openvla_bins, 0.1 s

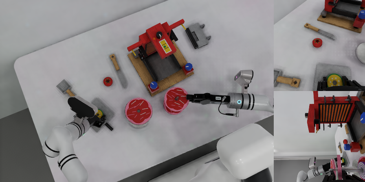R 184 25 1313, -100 -6 2, 1 23 97, 22. L -149 88 1407, 28 -20 94, 83 54 -13, 43. Camera 1420, 0 -23 -97

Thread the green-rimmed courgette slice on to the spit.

129 128 127 154 144 124 113 130 126 117 128 129 129 131
